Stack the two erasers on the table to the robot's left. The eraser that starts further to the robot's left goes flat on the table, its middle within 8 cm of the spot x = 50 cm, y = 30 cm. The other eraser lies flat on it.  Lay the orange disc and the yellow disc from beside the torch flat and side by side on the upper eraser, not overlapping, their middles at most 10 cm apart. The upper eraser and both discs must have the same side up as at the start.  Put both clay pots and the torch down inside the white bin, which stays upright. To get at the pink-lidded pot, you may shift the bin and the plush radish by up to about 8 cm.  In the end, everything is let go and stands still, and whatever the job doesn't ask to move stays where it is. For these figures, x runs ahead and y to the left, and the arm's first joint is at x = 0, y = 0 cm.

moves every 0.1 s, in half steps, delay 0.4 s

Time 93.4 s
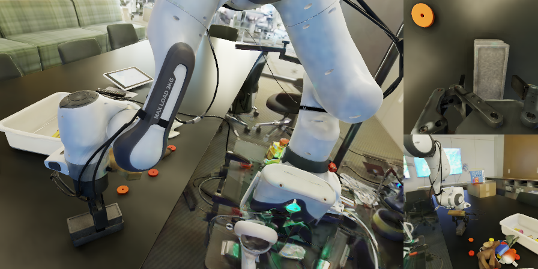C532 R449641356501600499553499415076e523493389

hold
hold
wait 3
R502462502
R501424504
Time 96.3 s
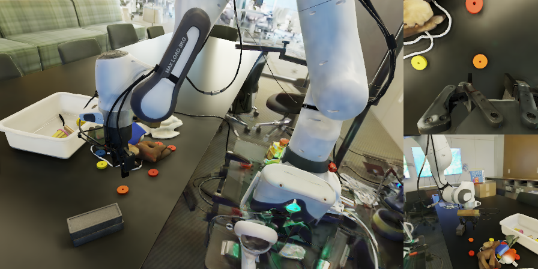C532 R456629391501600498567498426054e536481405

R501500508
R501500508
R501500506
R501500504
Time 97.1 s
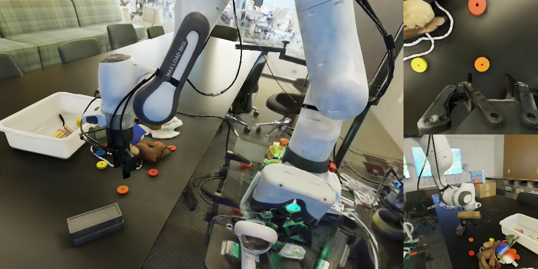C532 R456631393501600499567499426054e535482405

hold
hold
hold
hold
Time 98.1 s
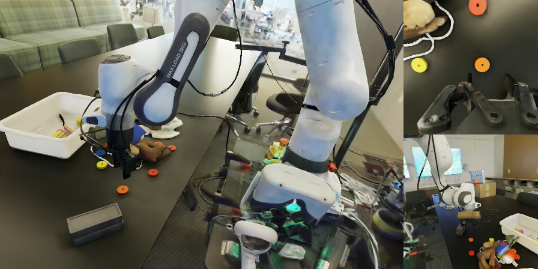C532 R456631393501600499567499426054e535482405

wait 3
R502520498
R500542500
R500564500
R496578497
R494572497
R488566498
R484558499
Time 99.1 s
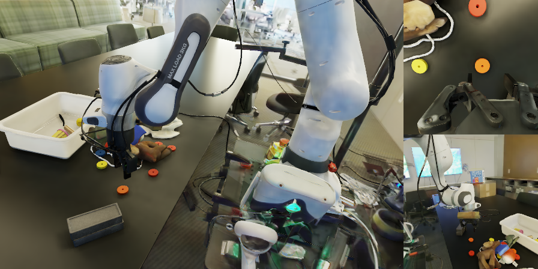C532 R457633393501600500567500426054e534483404

R480552500
R480542498
R482532499
R482524499
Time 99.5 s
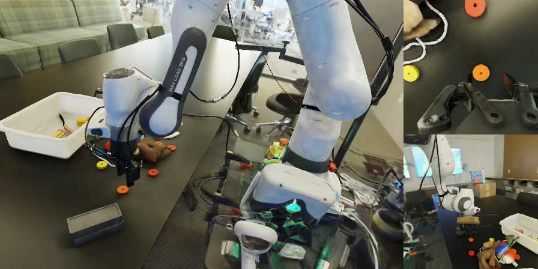C532 R459641393501600500567499426054e530487404

R482520501
R484518501
R484518501
R488526500
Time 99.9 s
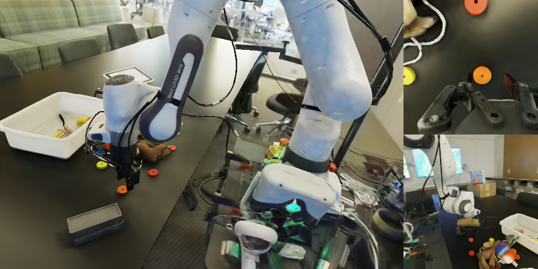C532 R458644393501600500567499426054e528489404

R490528500
R494526499
R496524499
R496520499
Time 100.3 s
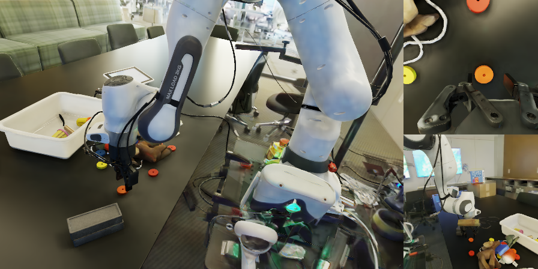C532 R457645393501600500567499426054e527490405

R498514500
R498510500
R498508500
R498504500502500500460
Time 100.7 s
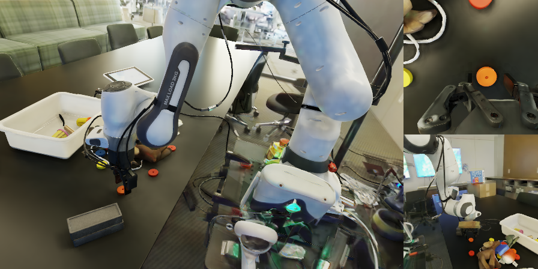C532 R456649393501600499567499426054e525493405

R498502500502500500460
R498500500500500500460
R498500500500500500460
R500500502500500500466
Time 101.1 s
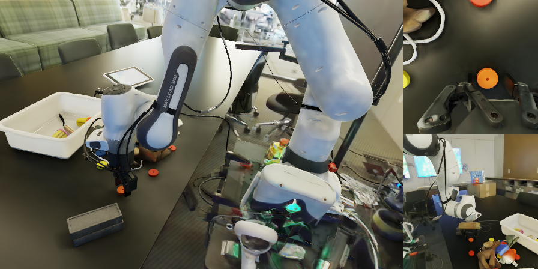C532 R456650393501600500567499426051e524494405

R502500500500500500466
R502500500500500500466
hold
hold
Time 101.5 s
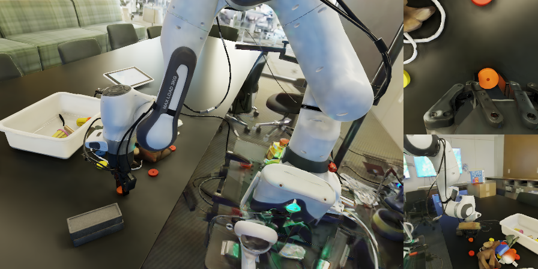C532 R456650393501600500567500426035e524494404

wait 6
R500468500
R500436500
R499390494
R504352489
R504348454
R502358421499498494490
R502400401499496492490
R501438396499496492490
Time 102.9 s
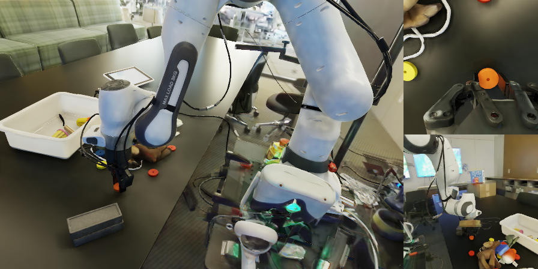C532 R452640391498600500567501425035e528489403

R498466400501500492490
R497482428499502492490
R490492431499502494490
R483498428499502494490
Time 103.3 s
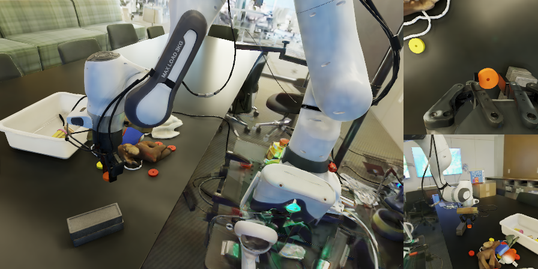C532 R449625378498600500568502427035e534482399

R477506416499502494490
R482508432499502492490
R481518436499502492490
R483524448499502492490
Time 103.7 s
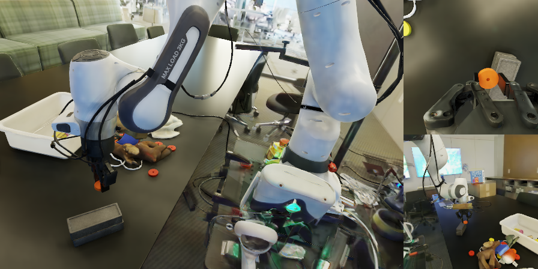C532 R448624368498600500568502427035e533482394

R482528454501502494490
R485526463501502494490
R488526475503502494490
R490526486
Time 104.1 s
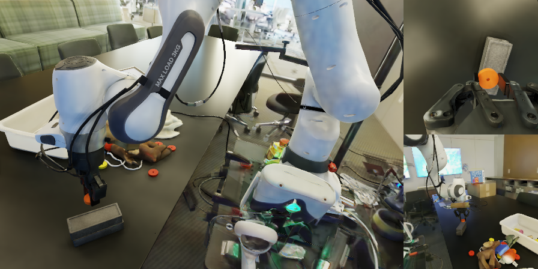C532 R445626358498600499568501427035e530485391

R493524493
R494520497
R494514497
R494508497
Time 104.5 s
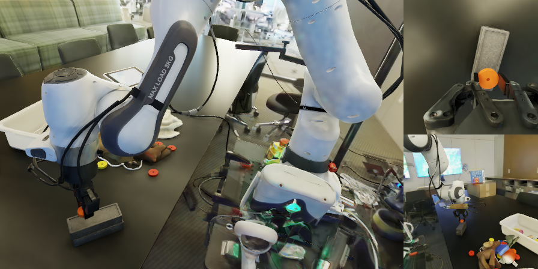C532 R444631352499600499568500426035e526489388

R494502499
R494498499
R496498499
R496496499
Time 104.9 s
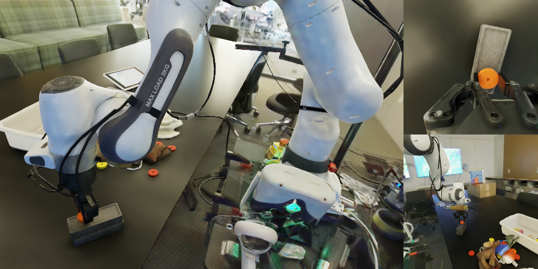C532 R444634352500600500567500426035e525491388

hold
R498504500
R500510502
R502518502
R502514502
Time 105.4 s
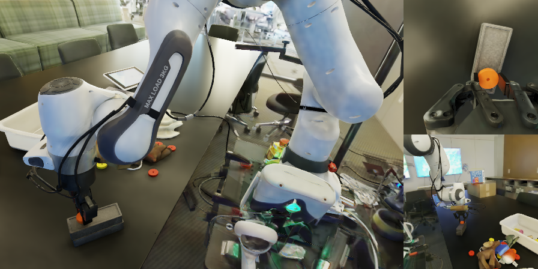C532 R443634352500600500567500426035e524492387

R502510500
R500504500500500500521
R500500500500500500521
R500498500500500500521
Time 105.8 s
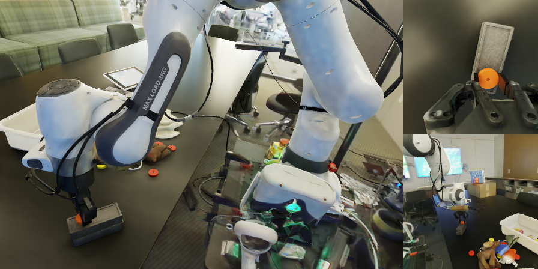C532 R443636352501600500567500426035e524493387

R500498500500500500513
hold
hold
hold
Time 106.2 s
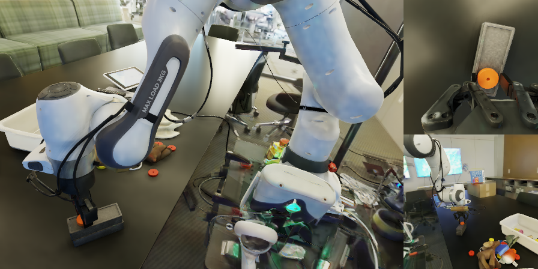C532 R443636352501600500567500426052e523493387

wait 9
R500462510
R496426520
R493420548
R491428572498496498500
R496448589496494497500
R503470572494494497500
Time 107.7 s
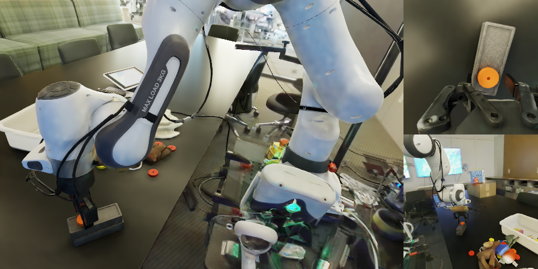C532 R443634352500600501567500426056e524492388

R507486571494494497500
R508490569494492497500
R504490576494492497500
R505490562494492497500
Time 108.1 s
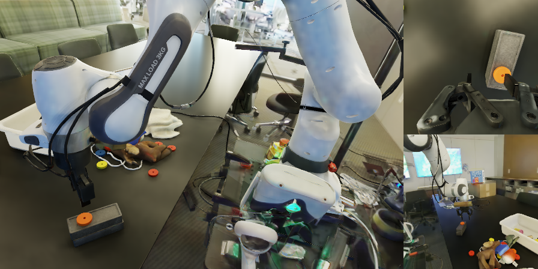C532 R438625366499600503567502426056e527488392

R502490567494492497500
R499490571494492497500
R495490580494492497500
R494490564494492499500
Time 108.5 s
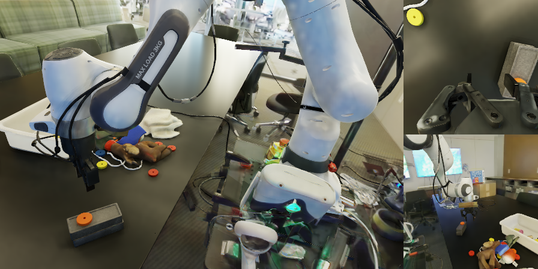C532 R437625377500600503568502427056e528488397

R491490570494492499500
R489492573494492499500
R487494581494492499500
R488496565494494499500
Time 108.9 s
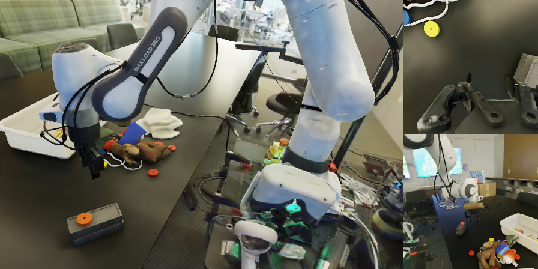C532 R436625387500600502570502428056e528488401

R486502567494494499500
R483508570494492497500
R480512576494492497500
R481512561494492499500
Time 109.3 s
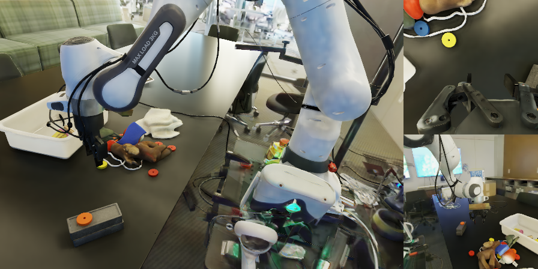C532 R435623399500600502571502429056e529488405

R482518556492494499500
R483522546492494499500
R485522540492494499500
R486522534492494501500
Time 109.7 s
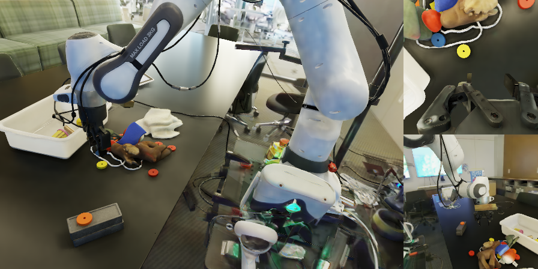C532 R433623410501600503572502431056e529489408

R487518528494494501500
R488520520494494501500
R489520514494494501500
R490522510494494501500
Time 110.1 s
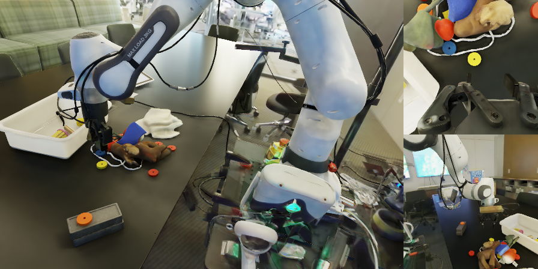C532 R432626417501600503573501432056e528492411

R490524508494494501500
R490524510494496501500
R490522508494496501500
R491516506494496501500
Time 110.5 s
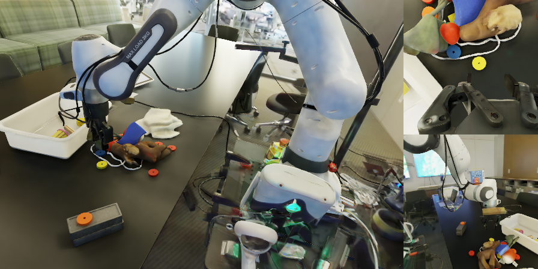C532 R431628420501600502573501432056e527494413

R491512504494496501500
R491508502495496503500
R491506502495496503500
R493506503496496501500
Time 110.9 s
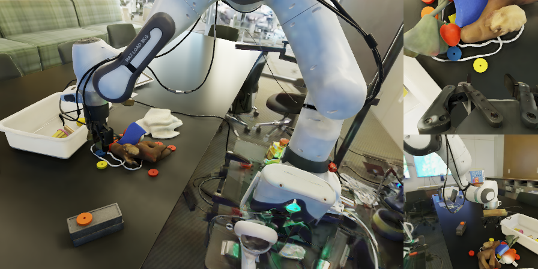C532 R431630421502600502574500432056e526495414

R493506503496496501500
R494504501
R496504499
R496502497
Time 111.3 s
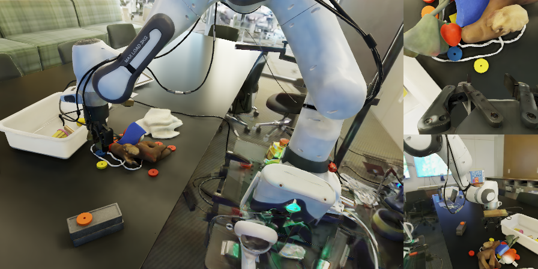C532 R431630421502600502574500433056e526496414

R499500496
R499498496
R499498496
R499498496
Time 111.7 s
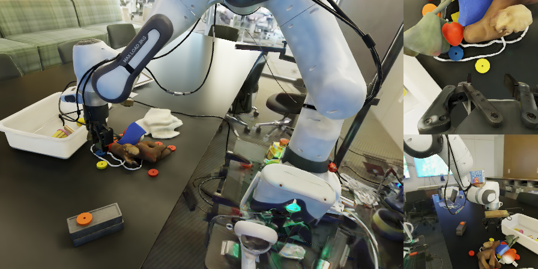C532 R430631422501600500575499434056e525497414

hold
hold
hold
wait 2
R500520498
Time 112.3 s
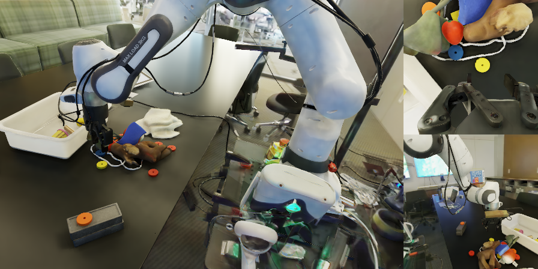C532 R430631421501600500575499434056e525497415

R497542495
R497564495
R496574497
R496562501
R493554507
R492544509
R492536511
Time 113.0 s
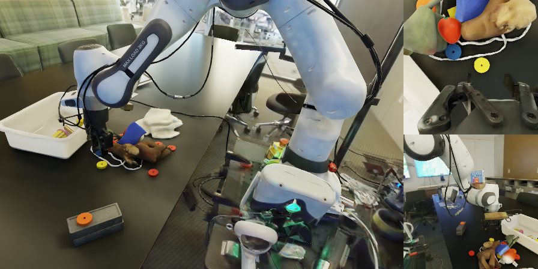C532 R430637420501600498575498434056e524500415

R492526511
R492516511
R494510511
R494506509
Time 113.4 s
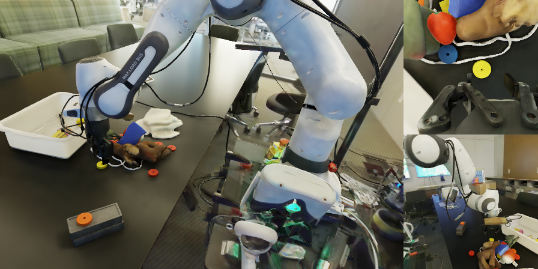C532 R430644419501600497575497434056e521504416

R496504509
R497504508
R499512506
R499516504
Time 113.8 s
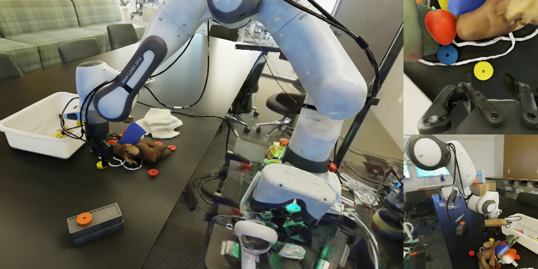C532 R430646420501600498575498434056e520506415

R500520502
R500520500
R500520500
R500514500
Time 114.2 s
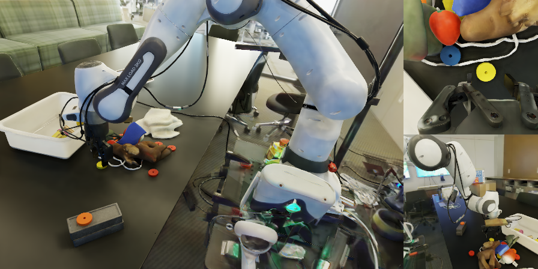C532 R429647420501600500576499435056e520507415

R498510500
R498508502
R498504502500502502460
R500504500500502502460
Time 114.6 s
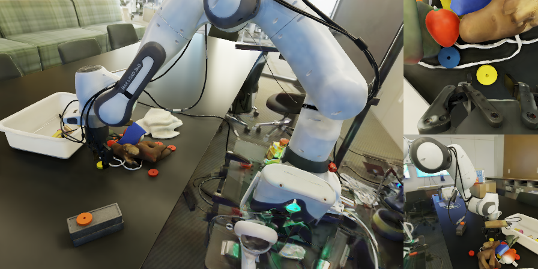C532 R430650420501600500576499435056e519509415

R500502500500502502460
R502500500500502500460
R504500501500502500466
R504500501500502500466
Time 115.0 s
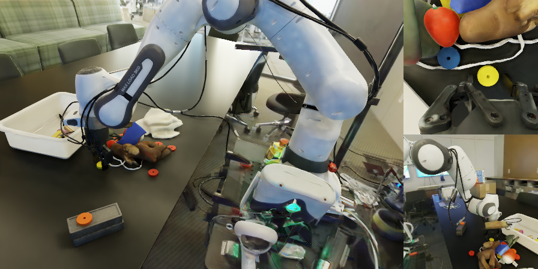C532 R429651421501600500576500434043e519510415

R504500501500502500466
hold
hold
hold
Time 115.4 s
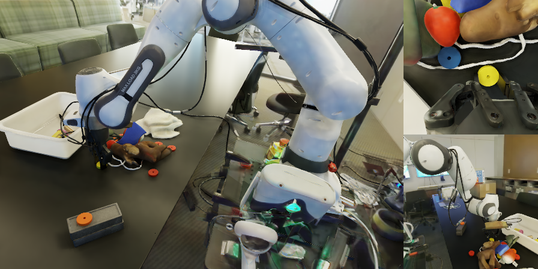C532 R429651421500600500575500434035e519510415

hold
hold
hold
hold
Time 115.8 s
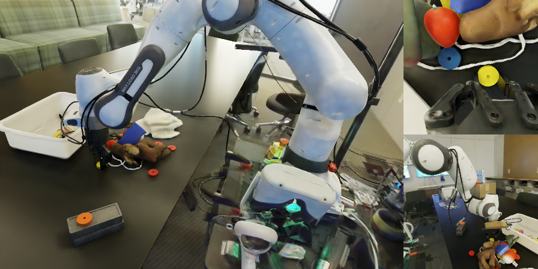C532 R429651421500600500575500434035e519508415

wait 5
R504468499
R504438499
R505392493
R509352485
R530348447
R553358412497500493490
R567400392497500493490
R572436387498500491490
R570460395498502491490
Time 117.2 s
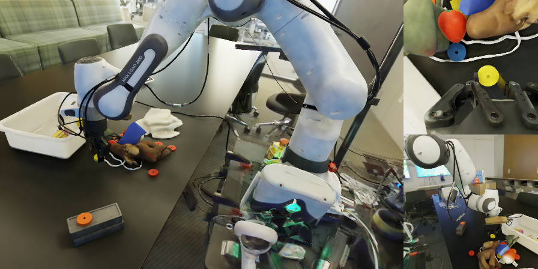C532 R427637420497600501575503434035e522501413

R553474422497502493490
R546478427
R540480424
R540480414
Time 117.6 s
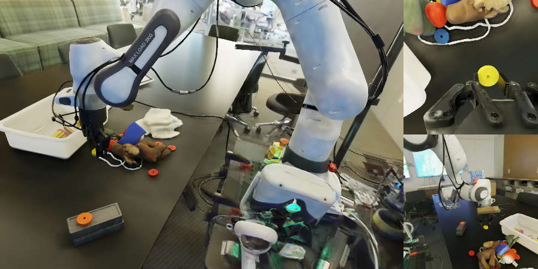C532 R435626403499600501576501435035e528490408

R532480427
R533478423
R535478421
R539478412
